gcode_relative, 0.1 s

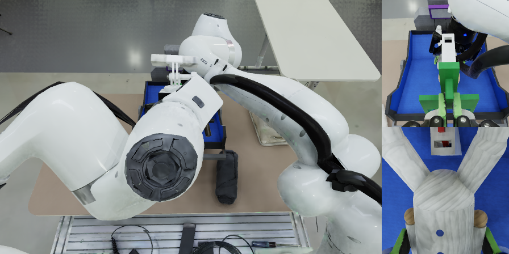R 525 11 224, -24 28 -93, -12 -96 -26, 79. L 346 16 470, 76 -2 -65, -2 -100 0, 9. Camera 0 2 897, 55 -3 -83, -2 -100 3

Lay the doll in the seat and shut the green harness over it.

T1 G91 G1 X-0.4 Y0.4 Z-2.2 A0.2 B0.2 C0.0 S38.8
T2 G91 G1 X0.0 Y0.0 Z0.0 A0.0 B0.0 C0.0 S0.1
